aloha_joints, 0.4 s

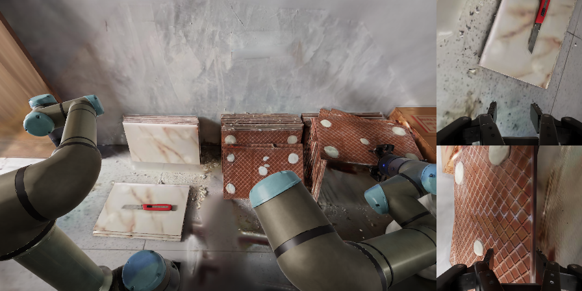R joints 19 -121 141 -140 -49 -139, 403 -523 267, 74 -13 -66, -65 11 -75, 59. L joints 120 -75 87 -85 -87 -78, 371 691 218, -28 -9 -96, -91 -29 29, 49. Camera -128 58 930, 67 4 -74, 4 -100 -3
[2.087, -1.317, 1.514, -1.488, -1.515, -1.364, 0.56, 0.332, -2.105, 2.469, -2.446, -0.847, -2.434, 0.68]

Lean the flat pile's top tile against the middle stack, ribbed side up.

[2.087, -1.317, 1.514, -1.488, -1.515, -1.364, 0.56, 0.357, -2.109, 2.401, -2.392, -0.860, -2.406, 0.68]
